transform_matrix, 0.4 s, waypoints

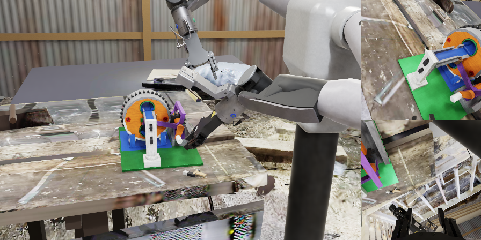R 340 -14 219, -32 45 -84, -94 0 35, 45. L 403 151 89, 56 -42 -72, -31 -91 29, 23. Camera 489 1137 531, -6 -93 -36, -100 6 0
right matrix: -0.154 -0.935 -0.318 0.340 -0.895 -0.004 0.446 -0.014 -0.418 0.353 -0.837 0.219; gripper: 0.045
left matrix: 0.769 -0.306 0.561 0.403 -0.057 -0.907 -0.416 0.151 0.637 0.288 -0.715 0.089; gripper: 0.023

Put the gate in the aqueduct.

right matrix: -0.156 -0.935 -0.317 0.340 -0.894 -0.003 0.447 -0.014 -0.419 0.353 -0.836 0.219; gripper: 0.046
left matrix: 0.859 -0.424 0.288 0.409 -0.366 -0.901 -0.234 0.161 0.359 0.096 -0.928 0.087; gripper: 0.027
